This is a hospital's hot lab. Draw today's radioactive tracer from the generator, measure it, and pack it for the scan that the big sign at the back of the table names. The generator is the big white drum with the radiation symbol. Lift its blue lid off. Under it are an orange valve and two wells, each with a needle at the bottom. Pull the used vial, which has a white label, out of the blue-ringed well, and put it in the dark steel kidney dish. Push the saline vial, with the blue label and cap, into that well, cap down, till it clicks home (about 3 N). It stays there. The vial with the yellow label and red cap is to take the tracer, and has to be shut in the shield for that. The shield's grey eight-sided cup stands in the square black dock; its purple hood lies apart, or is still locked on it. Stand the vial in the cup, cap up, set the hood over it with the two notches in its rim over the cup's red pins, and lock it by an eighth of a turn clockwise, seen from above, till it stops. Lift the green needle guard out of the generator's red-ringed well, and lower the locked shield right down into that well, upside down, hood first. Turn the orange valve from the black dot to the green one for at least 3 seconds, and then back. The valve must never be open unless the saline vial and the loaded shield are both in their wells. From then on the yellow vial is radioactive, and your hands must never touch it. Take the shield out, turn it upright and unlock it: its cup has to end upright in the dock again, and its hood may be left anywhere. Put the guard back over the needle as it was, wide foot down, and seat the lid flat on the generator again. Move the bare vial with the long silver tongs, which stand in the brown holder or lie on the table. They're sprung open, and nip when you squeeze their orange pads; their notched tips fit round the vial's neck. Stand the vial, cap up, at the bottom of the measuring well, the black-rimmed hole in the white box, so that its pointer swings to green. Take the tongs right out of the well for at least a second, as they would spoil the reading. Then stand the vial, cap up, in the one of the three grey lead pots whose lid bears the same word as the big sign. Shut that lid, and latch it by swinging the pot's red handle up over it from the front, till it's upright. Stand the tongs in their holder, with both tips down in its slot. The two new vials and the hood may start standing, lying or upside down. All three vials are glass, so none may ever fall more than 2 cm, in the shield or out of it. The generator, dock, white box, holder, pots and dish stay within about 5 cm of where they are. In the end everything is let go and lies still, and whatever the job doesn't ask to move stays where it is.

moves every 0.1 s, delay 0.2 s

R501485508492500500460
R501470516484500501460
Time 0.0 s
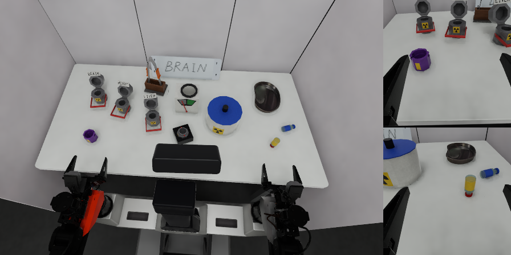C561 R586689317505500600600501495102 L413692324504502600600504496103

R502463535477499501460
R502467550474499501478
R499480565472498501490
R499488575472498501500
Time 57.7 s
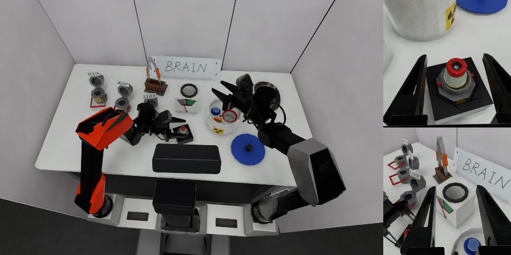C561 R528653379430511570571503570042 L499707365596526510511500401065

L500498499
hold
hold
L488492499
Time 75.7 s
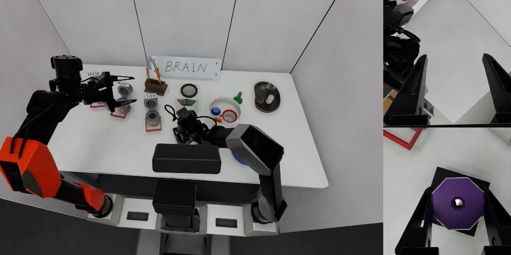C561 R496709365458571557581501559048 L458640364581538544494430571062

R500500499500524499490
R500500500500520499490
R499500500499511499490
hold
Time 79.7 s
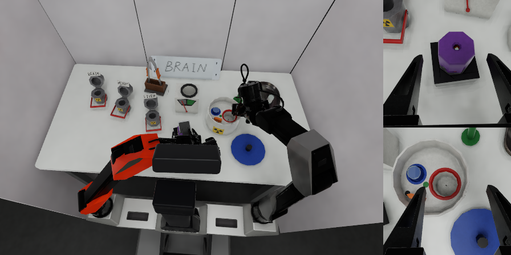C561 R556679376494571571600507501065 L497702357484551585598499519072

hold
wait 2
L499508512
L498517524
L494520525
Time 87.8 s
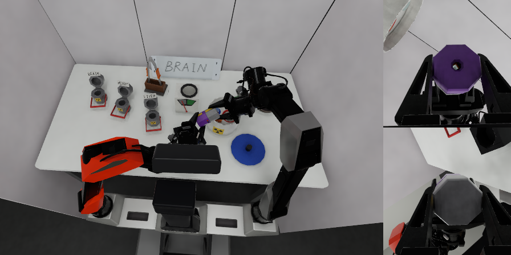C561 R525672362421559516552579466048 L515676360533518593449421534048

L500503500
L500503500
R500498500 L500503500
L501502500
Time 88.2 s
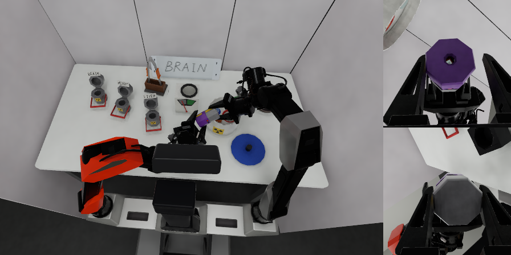C561 R525673363421559515552578466048 L515676360533518593448422534062

L496499485
L490496471
L482484478501501509500
L474473494503501516500
R506499509513492495490 L462461522505500521500
R512498519525483489490 L455456540505499525500
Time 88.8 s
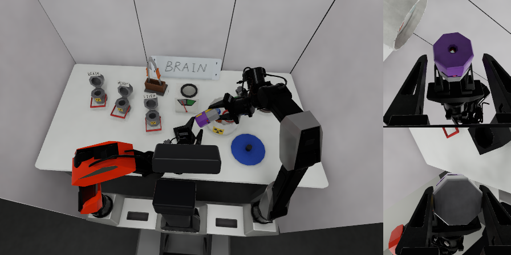C561 R525673363421559515552578466048 L511675353531521593457416534062

R516498525529480486490 L453459541504498522500
R518500525527480485490 L456464532503498518500
R519504522525479485490 L473478517502499509500
R519506521524477484490 L488489507
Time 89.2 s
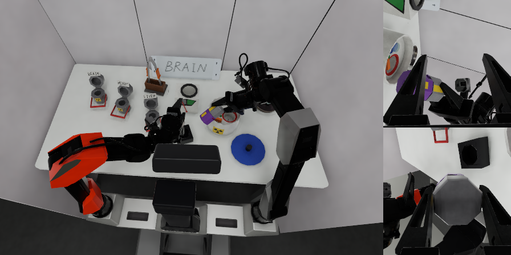C561 R530672368427566517568573508048 L496663366524525594490405528062

R519511520523476484490 L497497501
R519514520522475484490
R520518519521475484490
R521520518520474484490
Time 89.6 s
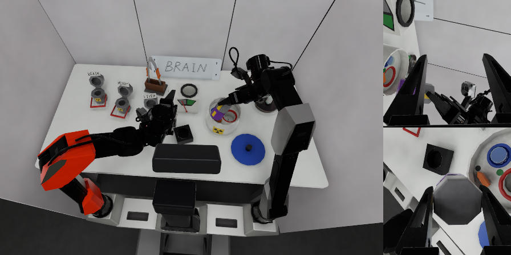C561 R537674375437575518569545557048 L491658369522525594493404527062

R521524516518473483490
R521526515517473483490
R514527509509483489490
R508526504503494495490
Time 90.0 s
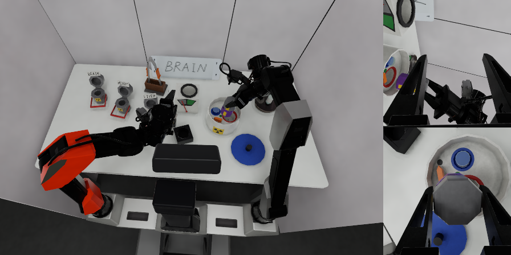C561 R545681381448584518544508589048 L491658369522525594493404527062

R504516501501498498490
R503505500
R502498502
R502498502
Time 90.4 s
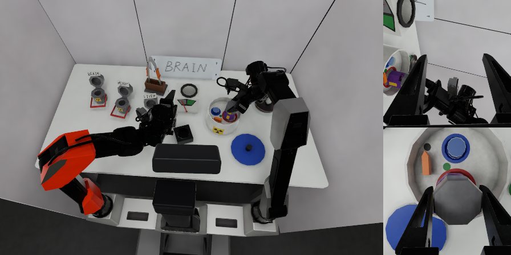C561 R548690382452587516534502594048 L491658369522525594493404527062

R502498502
R502498502
R502499501
R501499501
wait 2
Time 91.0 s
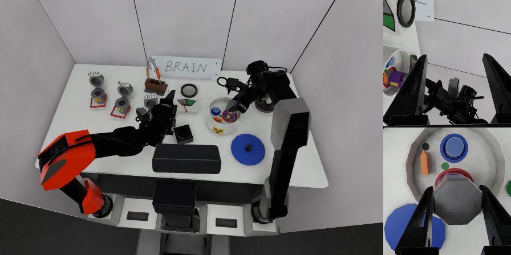C561 R548689383453586517535500594048 L491658369522525594493404527062

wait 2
R501503500500500499490
R502506500500500498490
R502507500
R501507499
R500507499
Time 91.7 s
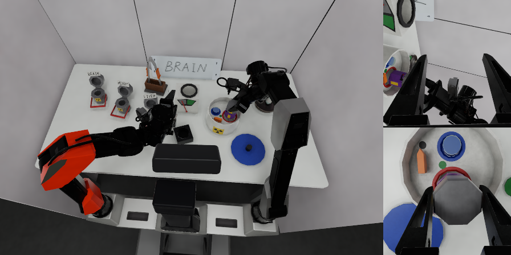C561 R549690383454587518535499594048 L491658369522525594493404527062

R500507499
R500507499
R500507499
R500508500
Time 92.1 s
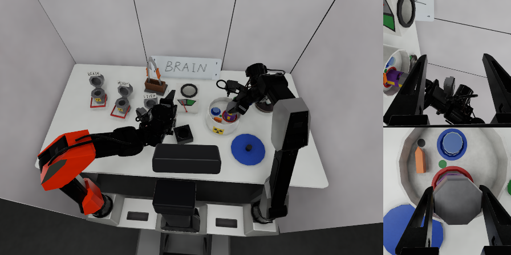C561 R549693383454587517535499594048 L491658369522525594493404527062

R500508500
R500508499
R500508499
R501508499
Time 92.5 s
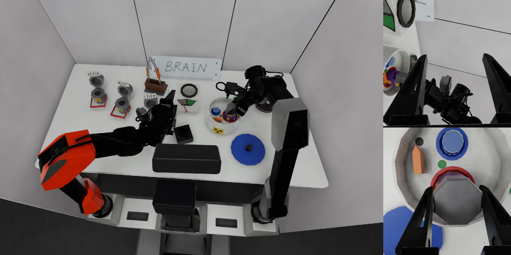C561 R549696383454587518535499594048 L491658369522525594493404527062

R500508499
R500508499
R500508500
R500508499
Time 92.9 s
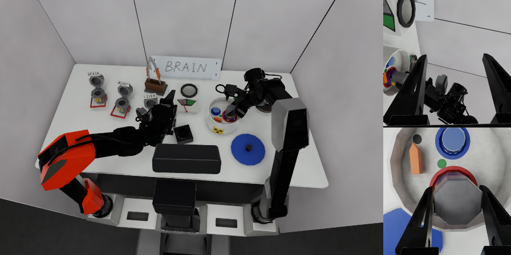C561 R549699383454587518535499594048 L491658369522525594493404527062

R500507499
R500506499
R500505500
R500506500
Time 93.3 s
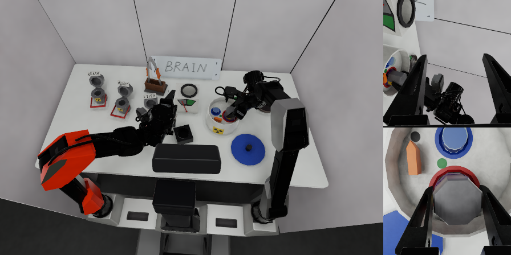C561 R549702383454587517535500594048 L491658369522525594493404527062

R500506500
R500505499
R500504499
R500504499
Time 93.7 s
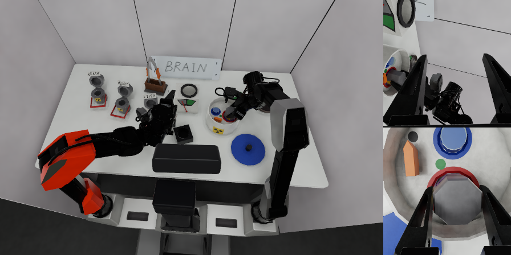C561 R549703383454587518535499594048 L491658369522525594493404527062

R500503499
R500503499
R500503499
R500503499
R501502499
R501502499
R501502499
R501502499
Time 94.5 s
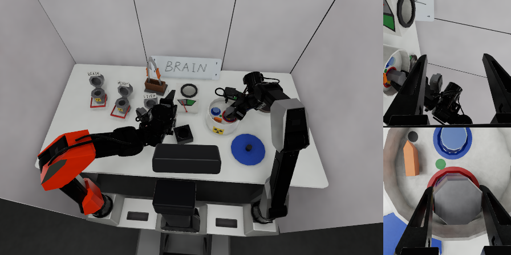C561 R549703383454587519535498594048 L491658369522525594493404527062

R500502499
hold
R500501499499500499519
R500501499499500499519
R500501500499500500515
R499498502
R499497501
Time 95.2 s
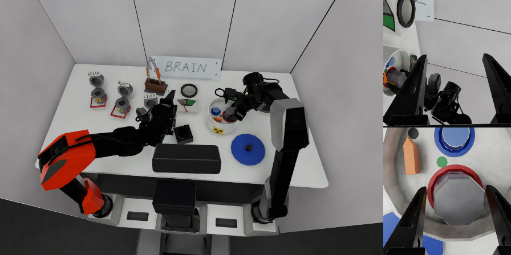C561 R549704383455588517535500594064 L491658369522525594493404527062

R499497501
R500497501
R505484498
R511470496
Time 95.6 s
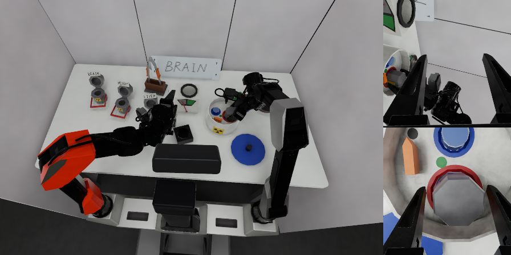C561 R549704383455588517535500594065 L491658369522525594493404527062

R497467495499500495500
R480470493497500491500
R458486486496497487500
R449502481496497483500
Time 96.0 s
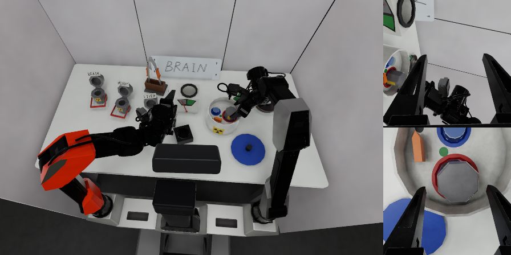C561 R550694380459590515536501593065 L491658369522525594493404527062

R464507486497496489500
R482505494498496497500
R501502502
R502501502
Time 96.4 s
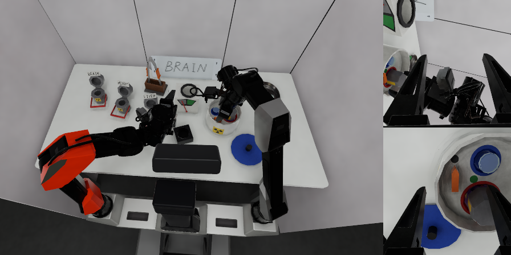C561 R535693375473596509533500594065 L491658369522525594493404527062

hold
hold
hold
R501500500501500500460
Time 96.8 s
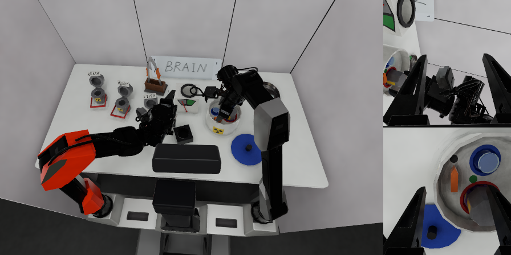C561 R536693375474596509534500594065 L491658369522525594493404527062

R500500500501500500460
R500500499500500500467
R500499500500500500486
hold
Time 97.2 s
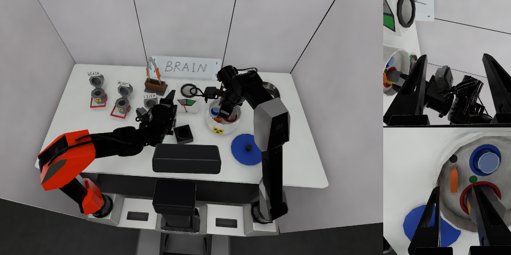C561 R536693375474596509534500594028 L491658369522525594493404527062

hold
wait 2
R500511500
R500522500
R501528497
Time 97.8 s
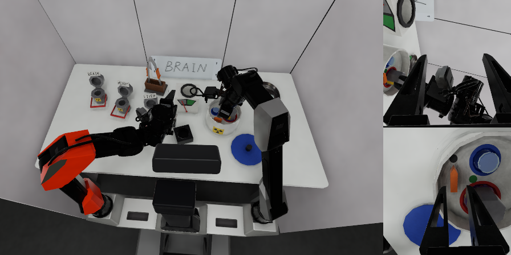C561 R536694375474596510534499594019 L491658369522525594493404527062

R502528496
R502521497
R501514498
R501507499
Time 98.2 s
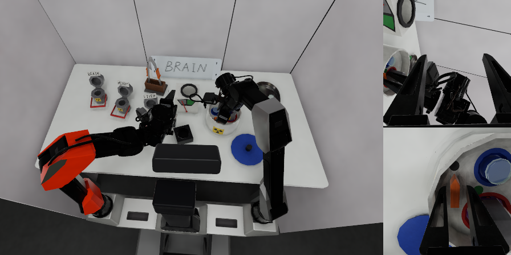C561 R536704375474596510534500594019 L491658369522525594493404527062

R501503499
hold
hold
hold
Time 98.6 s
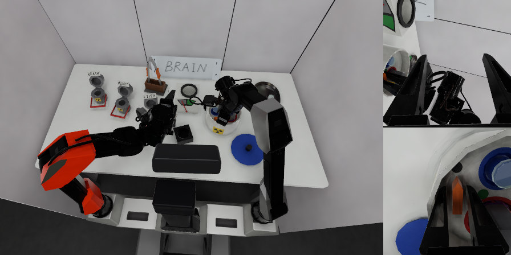C561 R536706375474596509534500594019 L491658369522525594493404527062

R500500500500500500481
R500500500500501500481
R500500500500501500491
R500500500500500500491
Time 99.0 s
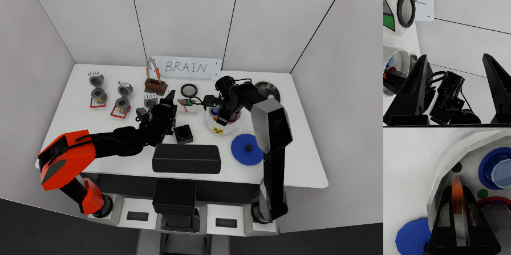C561 R536706375474596509534500594010 L491658369522525594493404527062

R500500500500500500491
R500500501500512500491
R500500501500524500491
R500500501501533500491
R500499501501538500491
R500499501501539499491
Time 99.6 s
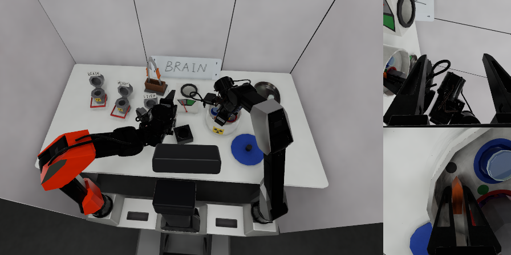C561 R536706375477596515556501583010 L491658369522525594493404527062

R501500501500539499491
R500500500500539499491
R501500500500539500491
R500500500500539500491
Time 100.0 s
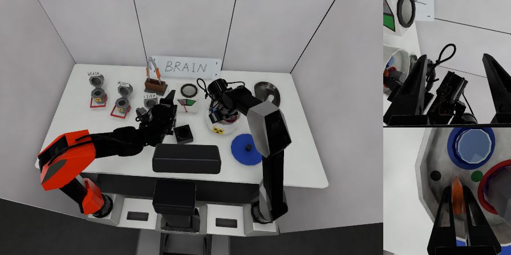C561 R536706375489596526593500537010 L491658369522525594493404527062

R500501500499539499491
R500501500499533499491
R499501500499528499491
R499501500499516500491
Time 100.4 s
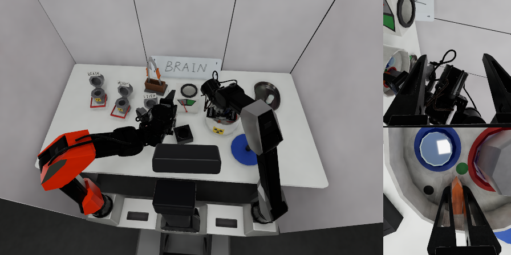C561 R537706375505596528598501480010 L491658369522525594493404527062

R499501500499504499491
hold
hold
hold
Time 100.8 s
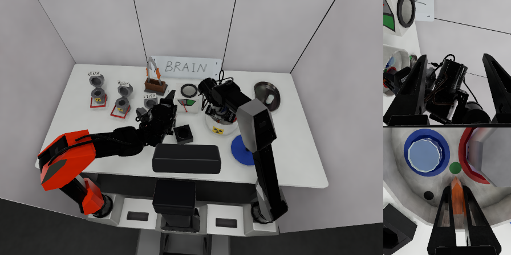C561 R537706375510596526592500461010 L491658369522525594493404527062

hold
hold
hold
hold
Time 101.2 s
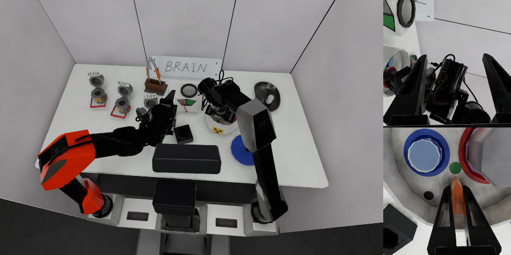C561 R537706375511596525592500461010 L491658369522525594493404527062

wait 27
R500500500500489500490
R499500500500479501490
R499500501501471502491
R499499501501467502491
R499498500500466502490
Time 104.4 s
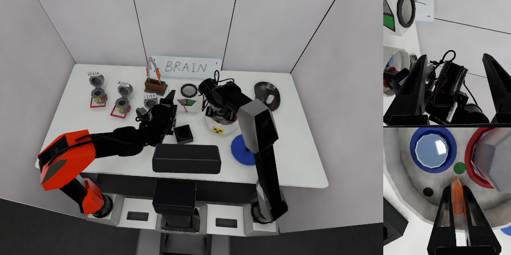C561 R537706376506596527598499481010 L491658369522525594493404527062

R499498500500466502491
R499499500500465502490
R499499500500465502490
R499499500500466502490
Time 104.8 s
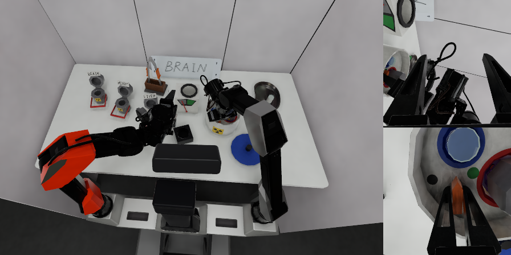C561 R536706376492596526595499532010 L491658369522525594493404527062

R499499500500466502490
R500499500500466502491
R500499500500466502490
R500500500500471501491
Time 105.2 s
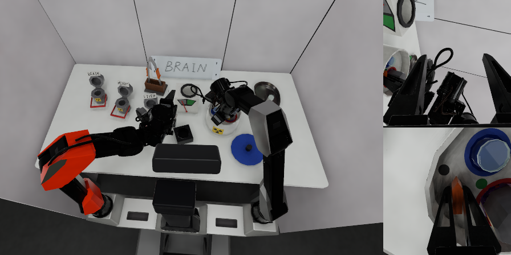C561 R536706375480596519566499575010 L491658369522525594493404527062

R500500500499475501491
R500500500499486501491
R500500501499497501491
R498500502
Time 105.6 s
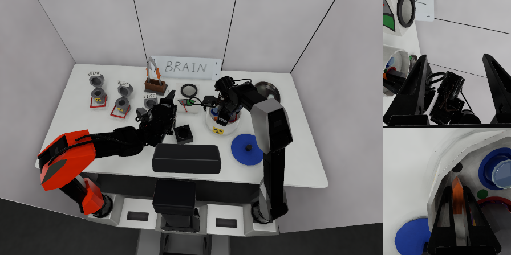C561 R536706375475596509532499595010 L491658369522525594493404527062

R498499502
R498499502
R498499502
R498499502
R498499502
R498499502
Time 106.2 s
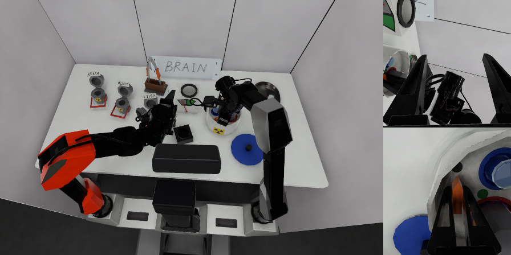C561 R536706375475596508530500595010 L491658369522525594493404527062

R499499501
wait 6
R499500501501500500514
R499500501501500500509
R500500500500500500506
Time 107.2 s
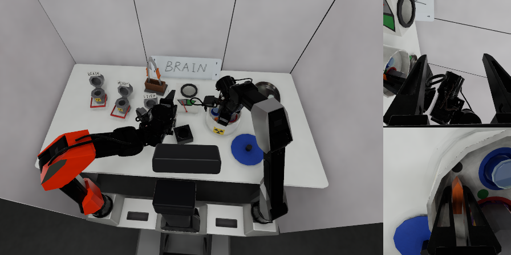C561 R536706375474596508530500595011 L491658369522525594493404527062

R502501496
R502501497
R501501499
R501486499500501499500
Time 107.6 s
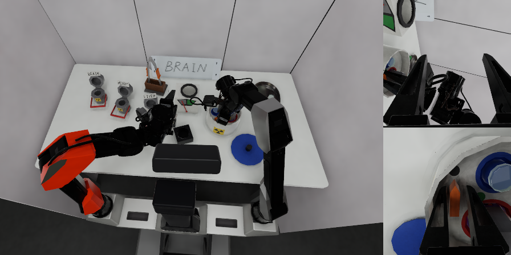C561 R536706375473596509530500595019 L491658369522525594493404527062

R501471499500503499500
R516456510503503507500
R532451519505503515500
R547474522507505516500
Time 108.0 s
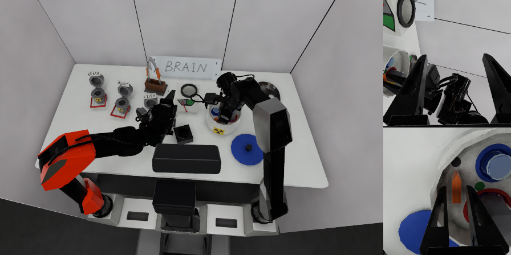C561 R537700375472596508531501595019 L491658369522525594493404527062

R548499518508505515500
R529508505503503508500
R513505499500502502500
hold
